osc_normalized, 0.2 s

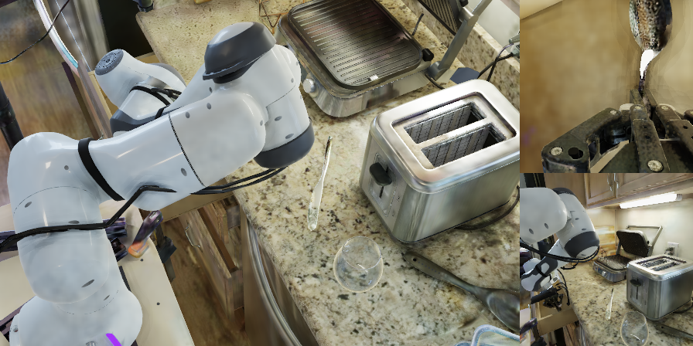R 269 384 -145, 29 -11 -95, -90 29 -31, 6. Camera 47 -547 1052, 25 55 -80, 91 -42 0

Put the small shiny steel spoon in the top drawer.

[0.001, 0.003, 0.000, 0.000, 0.000, 0.000, 0.95]
